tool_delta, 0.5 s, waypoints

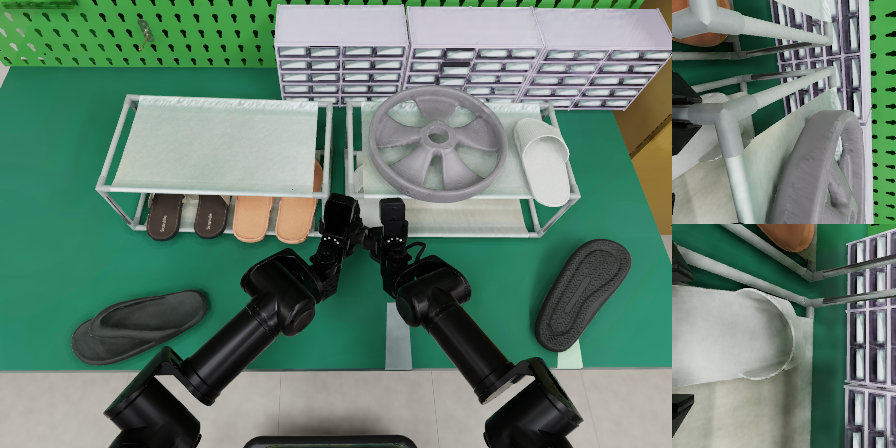R 113 939 496, -6 54 84, 100 0 7, 83. L 41 829 473, 26 38 89, 96 0 -28, 12. Camera 969, 1 89 46, 100 -1 0

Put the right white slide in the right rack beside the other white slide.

R499502467500499500502 L500500500500500500488
